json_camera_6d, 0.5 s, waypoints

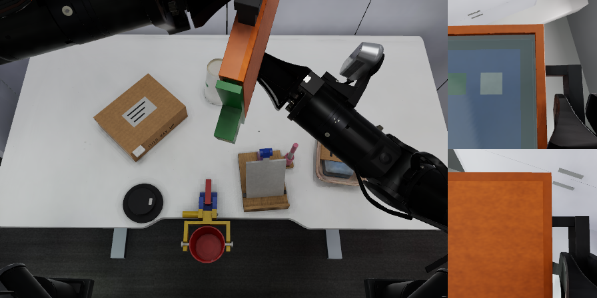R 44 -110 440, -76 -64 9, 7 6 100, 11. L 24 -129 214, 97 -25 -5, -6 -5 -100, 19. Camera 857, -1 -39 -92
{"right": {"position": [0.044, -0.110, 0.440], "rotation": [0.647, -0.762, -0.001, 0.070, 0.059, 0.996], "gripper": 0.011}, "left": {"position": [0.024, -0.129, 0.214], "rotation": [-0.245, -0.967, 0.066, -0.064, -0.052, -0.997], "gripper": 0.019}}

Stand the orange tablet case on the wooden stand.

{"right": {"position": [0.046, -0.112, 0.437], "rotation": [0.649, -0.761, -0.003, 0.068, 0.054, 0.996], "gripper": 0.000}, "left": {"position": [0.024, -0.131, 0.216], "rotation": [-0.250, -0.966, 0.061, -0.060, -0.048, -0.997], "gripper": 0.019}}
